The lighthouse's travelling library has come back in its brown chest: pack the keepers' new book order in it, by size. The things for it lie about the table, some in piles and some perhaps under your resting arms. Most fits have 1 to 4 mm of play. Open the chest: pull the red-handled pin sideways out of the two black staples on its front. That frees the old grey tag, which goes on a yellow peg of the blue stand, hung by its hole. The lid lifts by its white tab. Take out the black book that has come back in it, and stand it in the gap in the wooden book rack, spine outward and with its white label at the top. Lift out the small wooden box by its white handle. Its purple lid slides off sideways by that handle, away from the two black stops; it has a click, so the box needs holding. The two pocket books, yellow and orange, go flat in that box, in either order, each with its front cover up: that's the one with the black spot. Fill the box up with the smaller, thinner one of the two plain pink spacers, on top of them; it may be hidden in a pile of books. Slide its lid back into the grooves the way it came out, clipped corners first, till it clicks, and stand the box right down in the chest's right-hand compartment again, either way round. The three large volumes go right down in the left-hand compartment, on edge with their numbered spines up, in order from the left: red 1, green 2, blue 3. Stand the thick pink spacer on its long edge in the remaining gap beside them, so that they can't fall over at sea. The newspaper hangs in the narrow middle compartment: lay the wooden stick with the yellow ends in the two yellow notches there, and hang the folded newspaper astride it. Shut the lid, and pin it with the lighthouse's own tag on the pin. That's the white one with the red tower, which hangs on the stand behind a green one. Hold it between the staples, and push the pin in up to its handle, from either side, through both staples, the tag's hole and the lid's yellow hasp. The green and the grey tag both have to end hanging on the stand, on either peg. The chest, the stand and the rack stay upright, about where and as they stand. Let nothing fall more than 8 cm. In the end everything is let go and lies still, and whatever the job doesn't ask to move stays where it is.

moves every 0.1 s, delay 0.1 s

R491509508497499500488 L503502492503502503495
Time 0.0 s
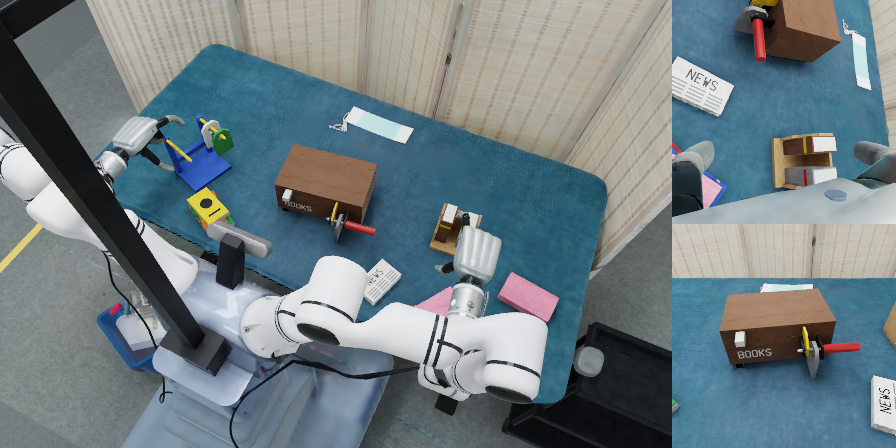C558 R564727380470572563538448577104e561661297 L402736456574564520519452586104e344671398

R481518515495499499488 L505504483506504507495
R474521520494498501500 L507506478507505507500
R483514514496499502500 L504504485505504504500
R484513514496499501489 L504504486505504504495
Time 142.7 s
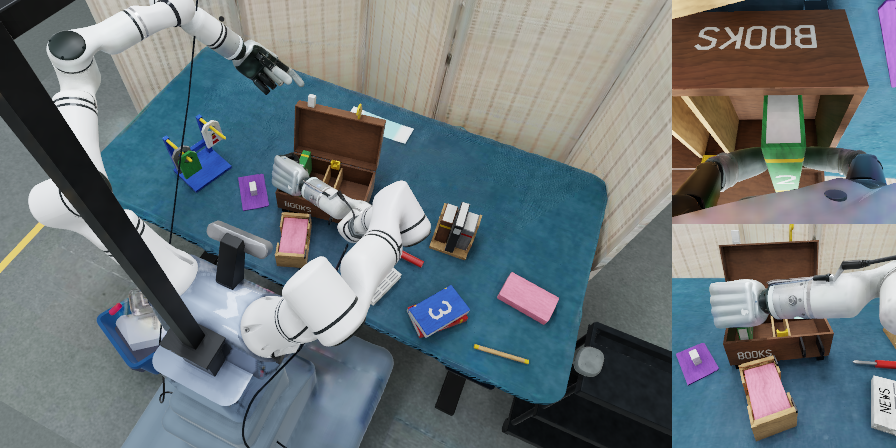C558 R478761452520577561405499532021e534684368 L479699471590516460518570569095e386644426

R500500500500500500515 L503511486519507503500
L502511488519508502500
R501487500 L502510490518509501500
R500474499 L503508490517511500500
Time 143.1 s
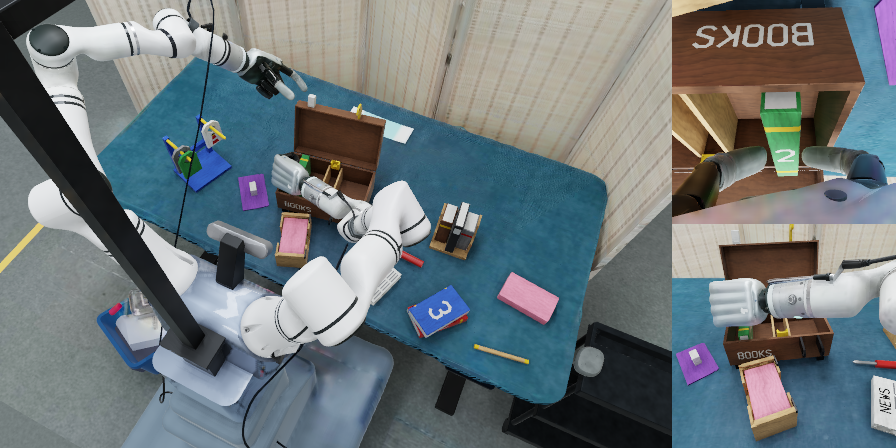C558 R478759452520577561405500532026e536682367 L481703466586529457524551583095e381639423

R512474493499506500508 L502507492515512498500e491503498
R522484484498511500508 L501506493514511498500e491507500
R519496483496510502505 L501504496509507498500
R518500482496509503512 L503504494508508499500
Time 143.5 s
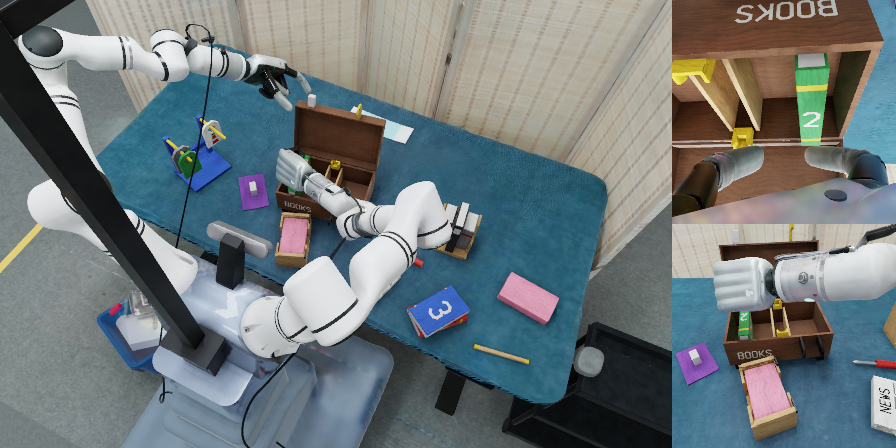C558 R485752448527577558409501541031e544678362 L481705464580535452537534587095e378640422

R523502478496510502512 L503504495509508498500
R527504475495512503508 L503504494509508498500
R516502484497507502500 L501504496506505499500
R516504482497506503510 L502502496506506499500
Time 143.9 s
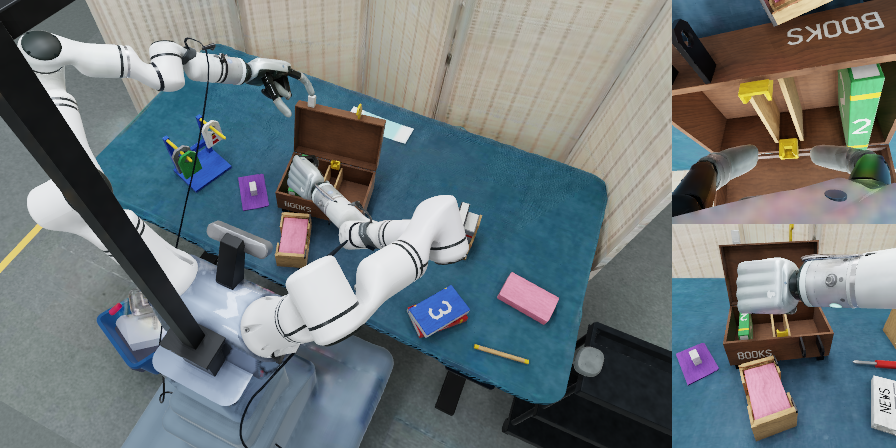C558 R493752440532580551415501552040e550678355 L482706462577539449545523586095e376643423

R521503477497507503509 L503503496508508498500
R526505472495508503506 L503503495509508497500
R516503482497505501500 L501503497506505499500
R516503481497505501508 L502502496505506499500e498508501
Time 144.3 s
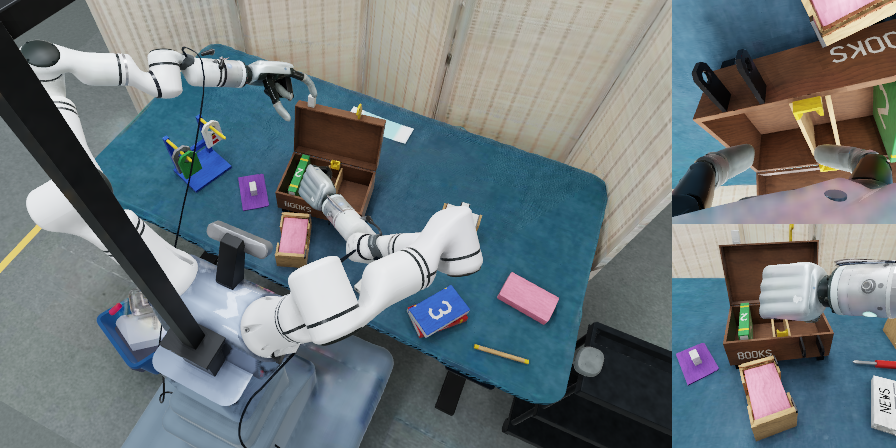C558 R501754431534583545420501559046e555677348 L482707461573543447553513583095e373649423

R520503475497506503508 L504502495507508498500
R526505471496508503506 L503503496507507496500
R516503481497505502500e507494488 L502502498506505498500
R515502482497504502509e506493489 L502502498506505498500
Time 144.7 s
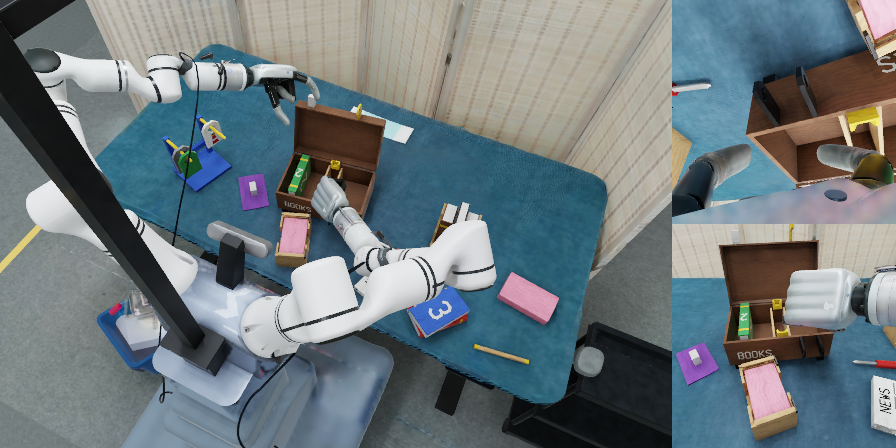C558 R508755422535586538425501566051e558676341 L483708459568547444562504579095e372653423

R520503477497505502509 L502502497508507498500
R524504471496507503506 L502503495508508498500e500506501
R516503480497505502500 L502503497505506499500
R515502481498504502510 L501504496505506499500
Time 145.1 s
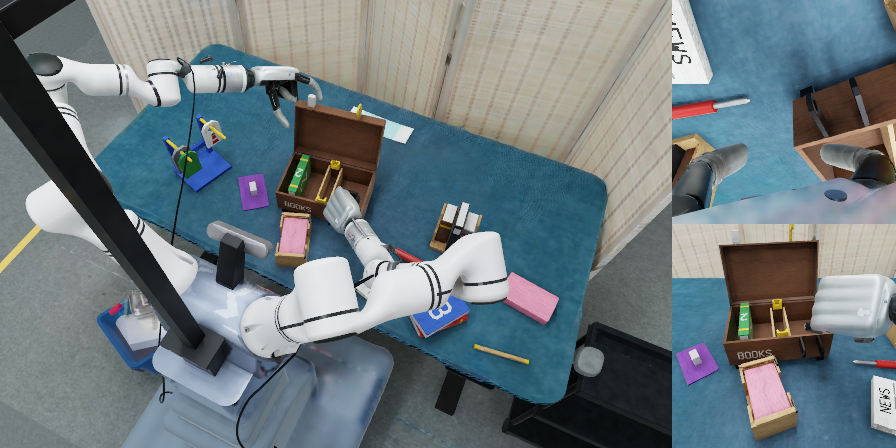C558 R516756413534588532430502571056e561673333 L484709458564551443569495572095e372655424

R519503476497505503510 L502503495508508498500
R525505471496506502507 L503503494509509498500
R516502481497504501500 L501503497505505499500
R515502481497504502510 L501503496505506499500
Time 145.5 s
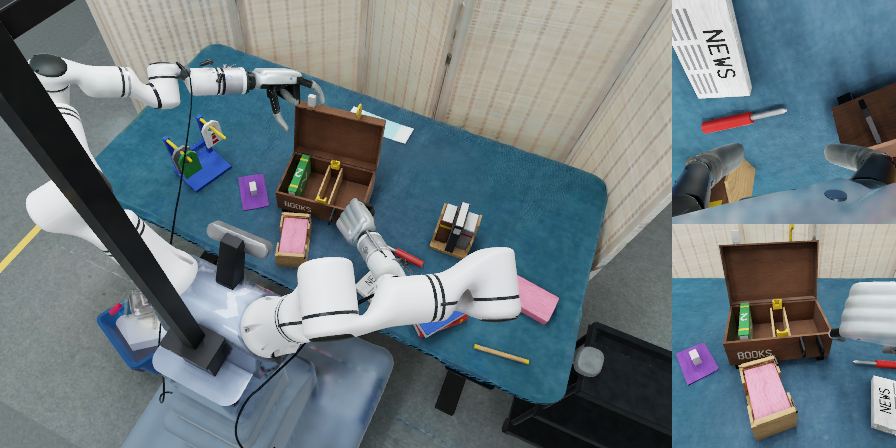C558 R524757403534591526435503576062e563670325 L484709457560555442575486564095e372656424

R519503476497506503510 L502503494507509499500
R525505470496506502506 L503504492508510499500e502509502
R515502480497504502500 L503502494506506499500e500510501
R516502481497504501508 L502502494506506499500
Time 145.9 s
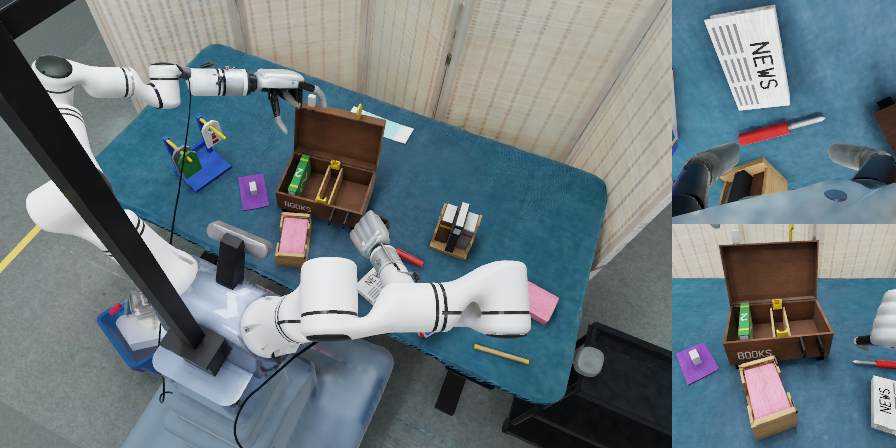C558 R531758394532593519441504580069e564666318 L485710454554560441582479554095e374657425

R518503476497505503508 L502501492506508499500
R525505471496506502506 L502503490508510500500
R518503481498503500500 L502502493505507500500
R517504482498503501509 L502502491504507501500
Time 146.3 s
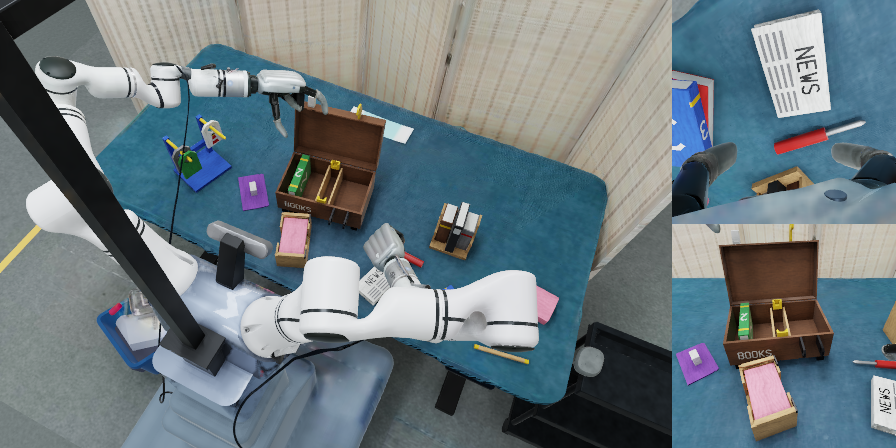C558 R538760385529595513446505584073e564662312 L485711452549565441586474543095e375658425

R519505476497504503509 L502502488505509501500
R526507471496505502505 L502501485506511501500
R517504481498503501500 L501501491505507501500
R517505482499502501511 L501501490505508502500
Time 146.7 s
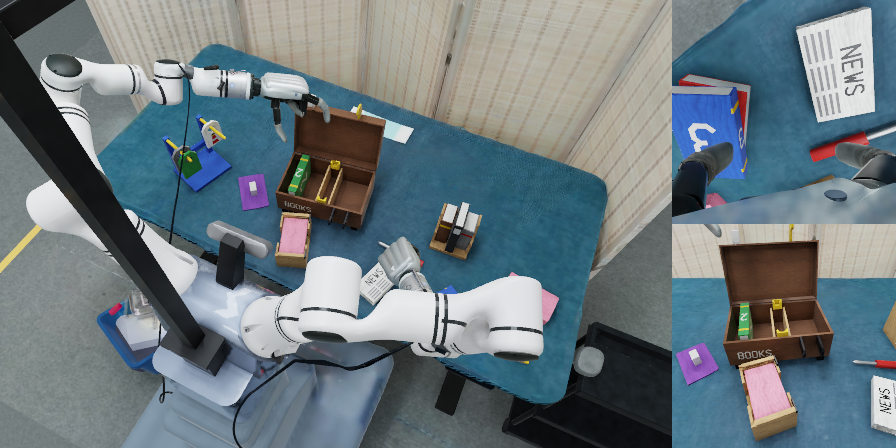C558 R546762376526596508451506587079e564659309 L486711447541569440591473531095e378656426

R519508477499502503511 L501501487505510503500
R524511473498502502507 L502500484505511503500
R516507481 L501501490504507502500
R513508486500499502511 L500501496502503501500e500502500
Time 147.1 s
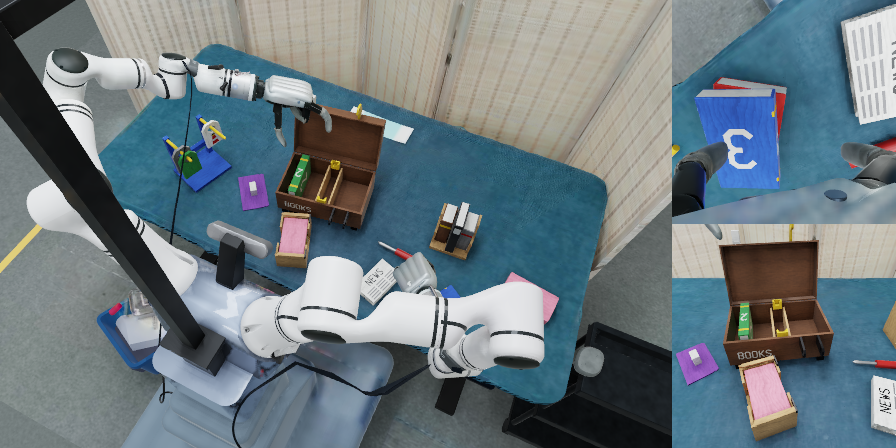C558 R553765367522597506453505588087e563660307 L486711442531574440595474518095e380655427

R511510488501498503511
R511510488501498501507
R507508490501498502500
R506507492
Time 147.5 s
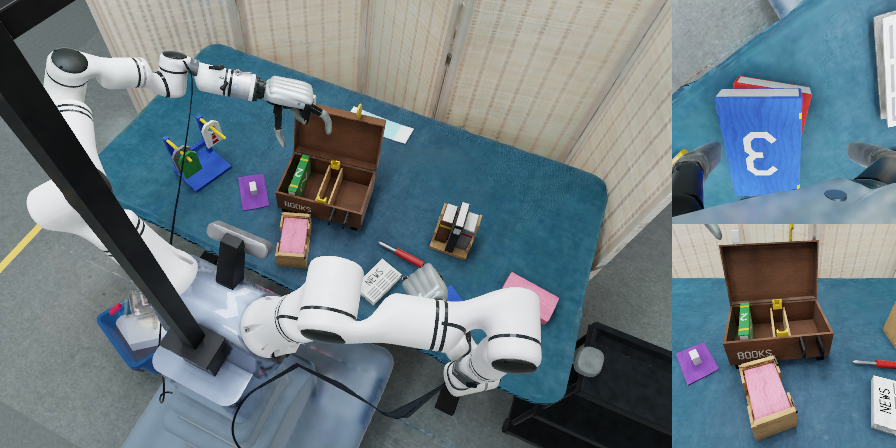C558 R556768363518598508451502587095e563663306 L486711442530575441595475517095e380655427

R506505494
R504504495500499501500
R503504494500499502500
R504505494
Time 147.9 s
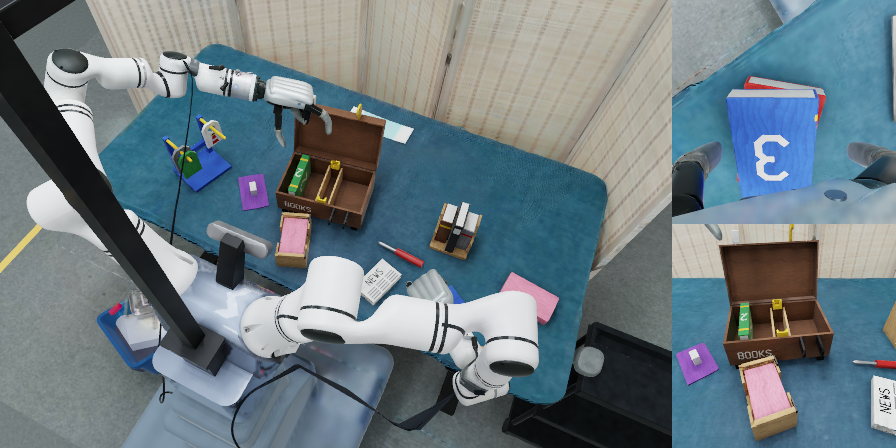C558 R558770361516598508450501587095e563665306 L486711442530575441595475517095e380655427

R504505495501499501500
R502503496
R500501498
hold
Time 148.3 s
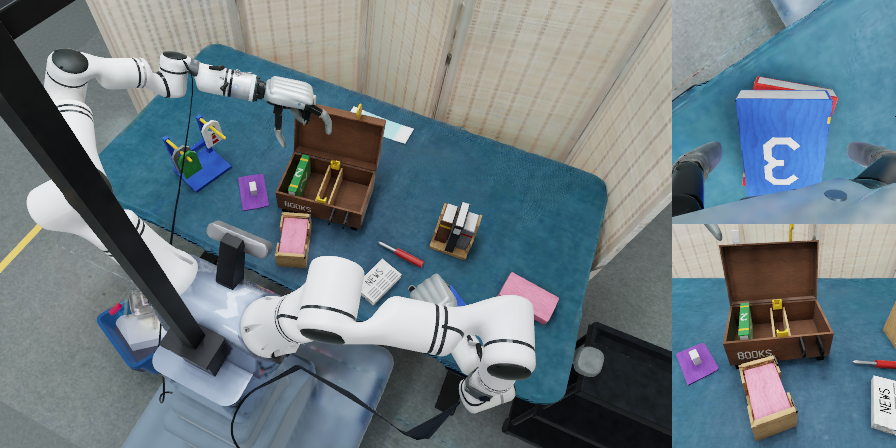C558 R560771360516598509449500586095e563668306 L486711442530575441595475517095e380655427

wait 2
R500506500
R501512500
R502514500
R502512500
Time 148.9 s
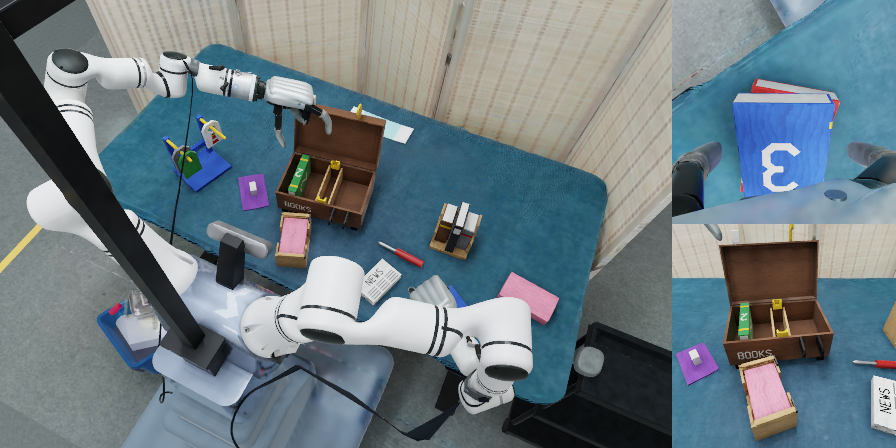C558 R560774360515598509449500586095e563670306 L486711442530575441595475517095e380655427

R501510501
R501509500
R501506500
R501504500
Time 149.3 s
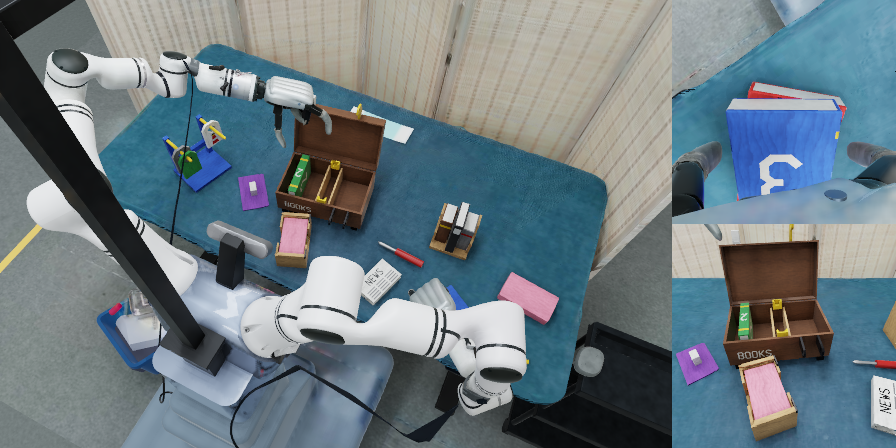C558 R561778360515598509449500586095e562674306 L486711442530575441595475517096e380655427

R500502500500500500460
R500501500500500500460
R500500500500500500460
R500500500499500500460
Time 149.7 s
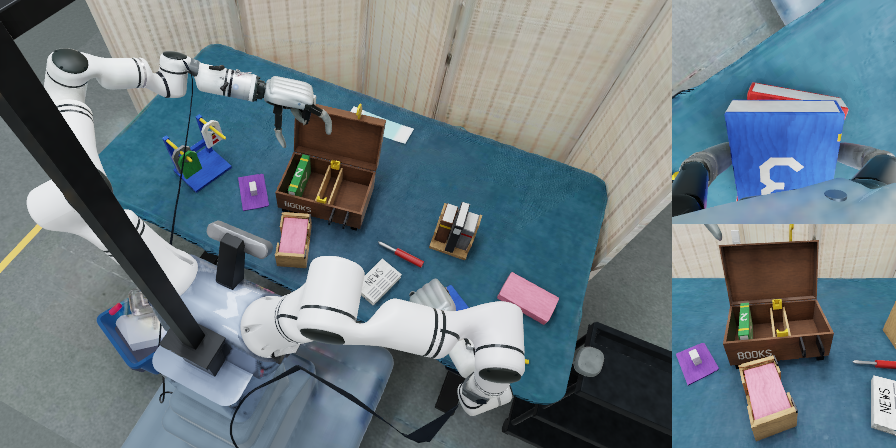C558 R561778360515598509449500586075e562675307 L486711442530575441595475517096e380655427

R500500500499500500460
R500501500500500500460
R499487501 L500500500500500500485
R498473501500500502490 L500500500500500500485
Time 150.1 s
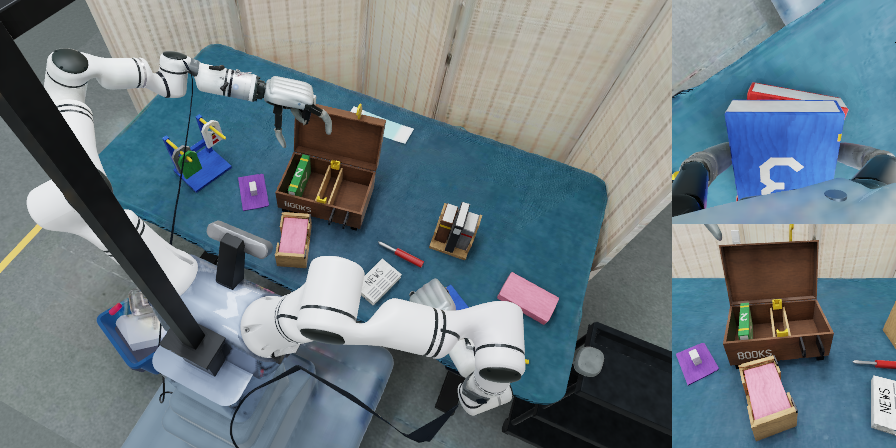C558 R560777360515599508449500586075e563672307 L486711442530575441595475517094e380655427

R491469511500499506490 L500500500500500500476
R482474519500498509490 L500500500500500500484
R478477521501496510490 L500500500500500500495
R479479520500496511490 L500500500500500500485
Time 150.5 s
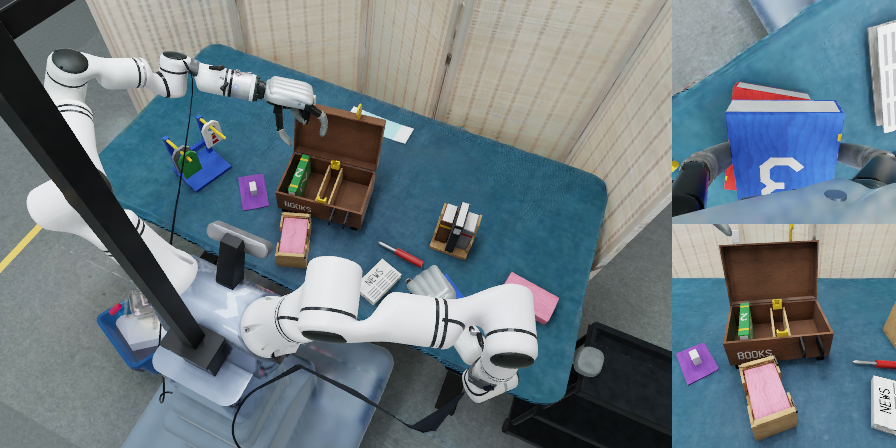C558 R554766365503600508448494585075e564664311 L486711442530575441595475517067e380655427

R478479521500497511490 L500500500500500500484
R477479523501497511490 L500500500500500500495
R477479522501496512490
R477479522501496512490
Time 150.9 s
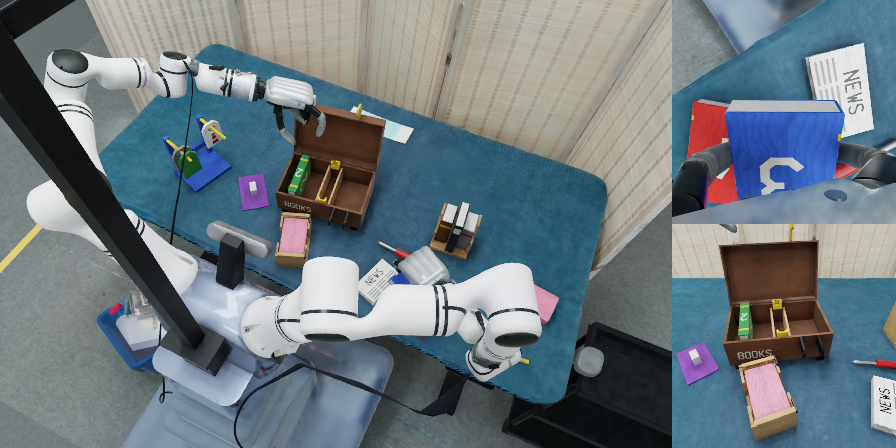C558 R545759373485599508447485584075e564661317 L486711442530575441595475517050e380655427

R478479522501496511490
R478480522501497511490
R477479523501496511490
R477479523501496511490
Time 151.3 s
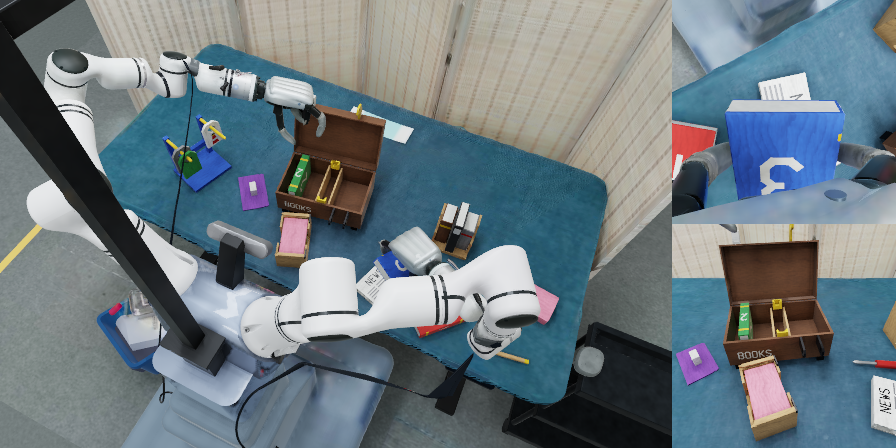C558 R536751382468594507447476581075e564659323 L486711442530575441595475517050e380655427

R477478523502497511490
R477479523501497512490
R477479523501497512490
R477479524502497511490
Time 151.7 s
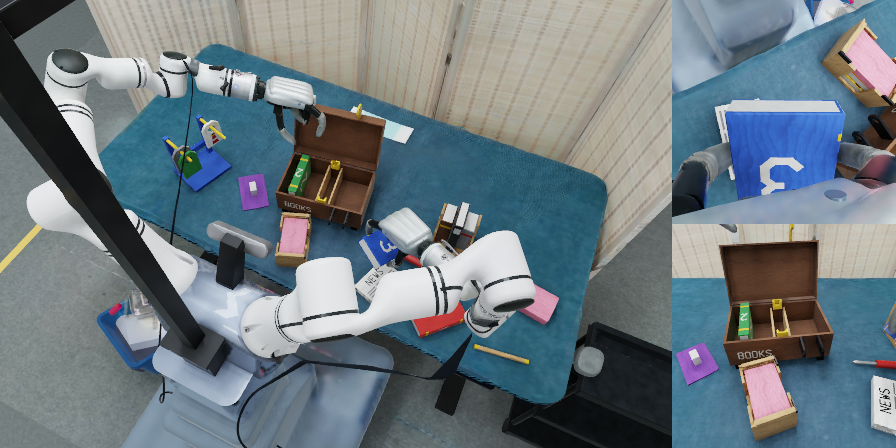C558 R527743390452588505448467579075e563660329 L486711442530575441595475517050e380655427

R476479523501497512490
R477478523501497512490
R477478523502497512490
R477478523502497512490
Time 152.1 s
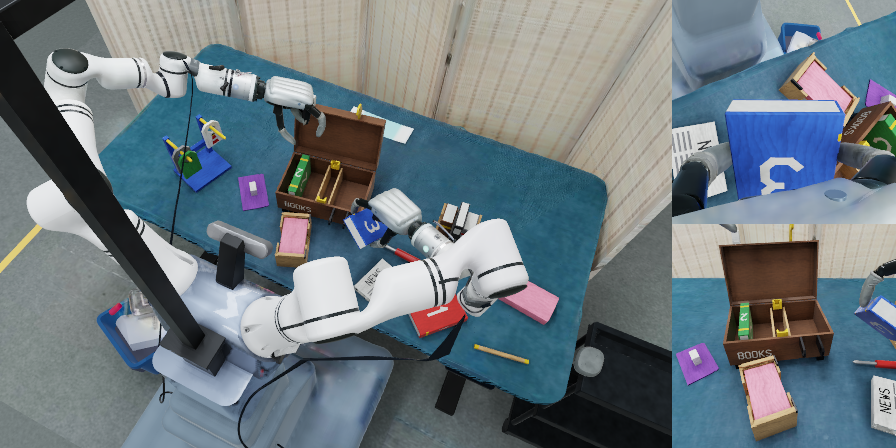C558 R518736399437578503452458577075e562662335 L486711442530575441595475517050e380655427

R476479523501497512490
R476478523501497512490
R476478523501497512490
R477478523501497512490
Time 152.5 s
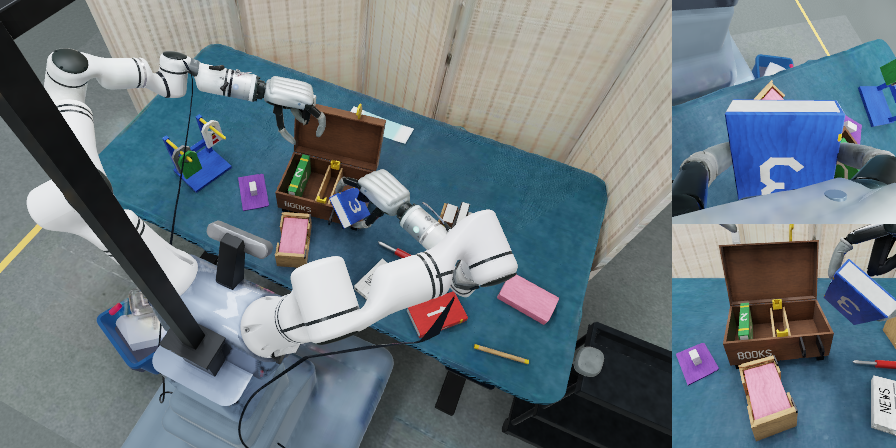C558 R508728408425566500457450576075e560665341 L486711442530575441595475517050e380655427

R477478522502497512490
R477478522502497512490
R478480520501497512490
R486486514501498507490
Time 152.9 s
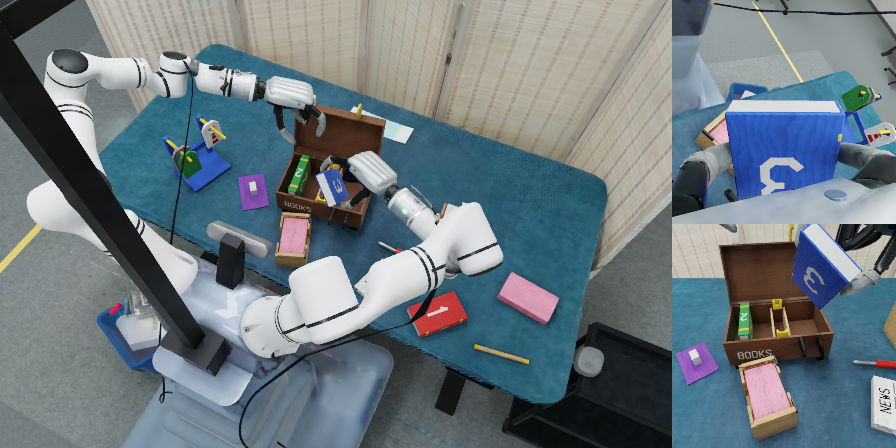C558 R500720416415552497463443574075e557669347 L486711442530575441595475517050e380655427

R488488511501499506490
R489488511501499506490
R488488511501499506490
R491489509501499505490
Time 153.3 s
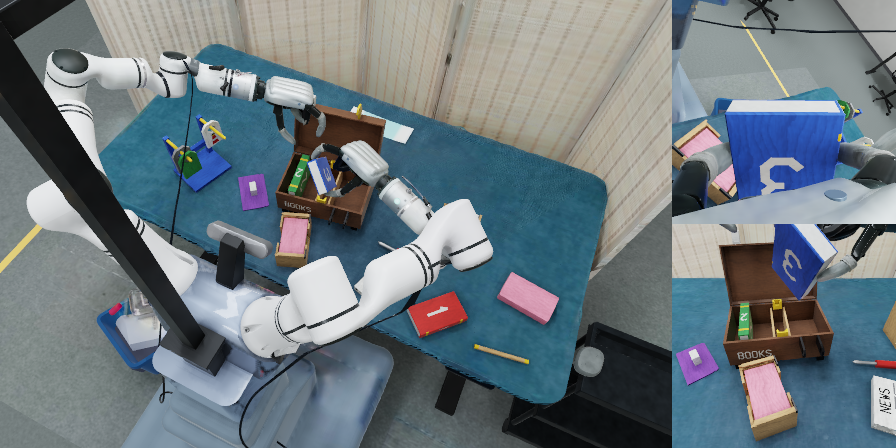C558 R495717420411545496466440573075e555672350 L486711442530575441595475517050e380655427

R492491507501499504490
R494493506501499503490
R495493506501499503490
R495492506501500503490
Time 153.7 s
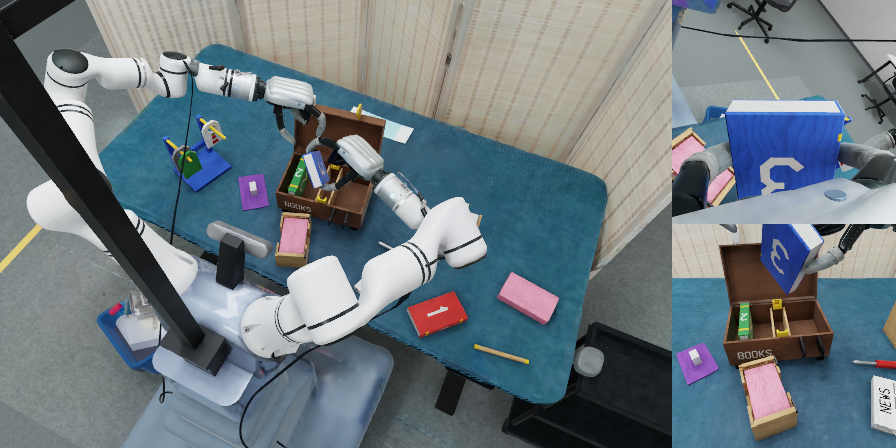C558 R493715422409542495468439572075e553674352 L486711442530575441595475517050e380655427

R495492505500500503490
R495493505500499503490
R496496504
R498497502
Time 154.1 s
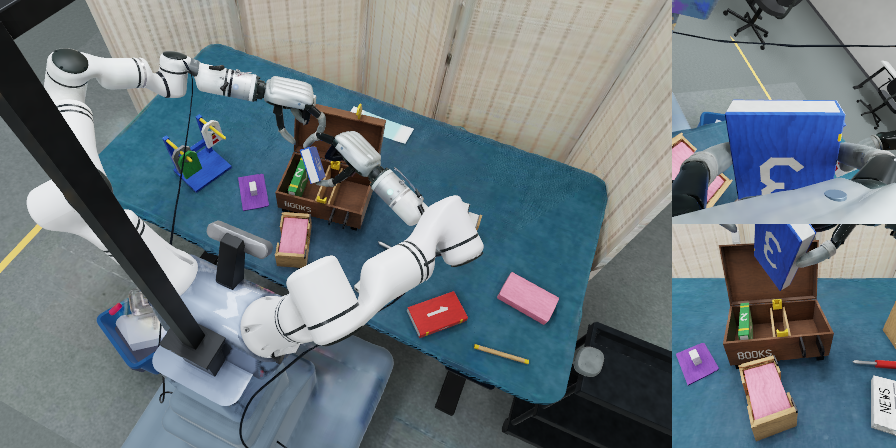C558 R491714424408539494469438572075e552674353 L486711442530575441595475517050e380655427

R499496501
R500496501
R500496501
R500496501
R500497501
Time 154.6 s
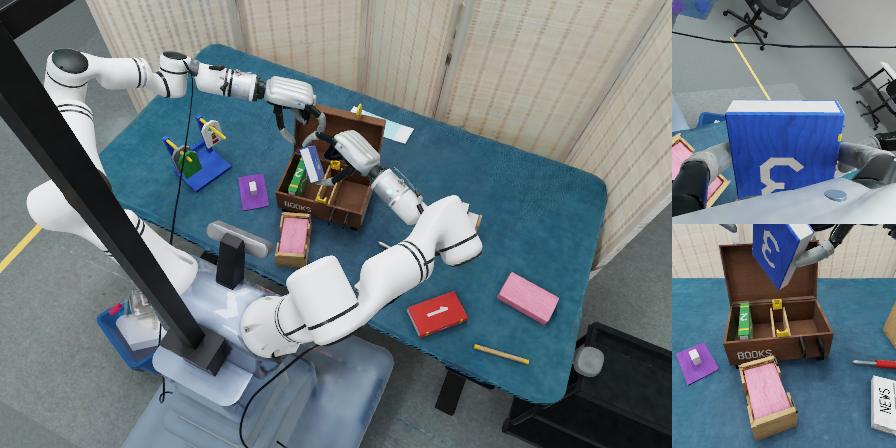C558 R491713424408539494469438572075e552674353 L486711442530575441595475517050e380655427

hold
hold
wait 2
L503505496
L504509493
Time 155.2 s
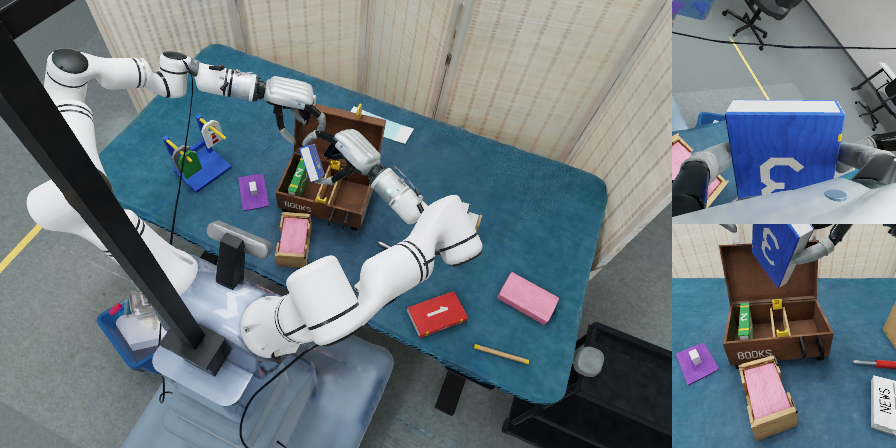C558 R491713424408539494470438572075e552674353 L486712442531575441595475517050e380656427

L504510490
L503505494
L503504495499500499500
L503504496
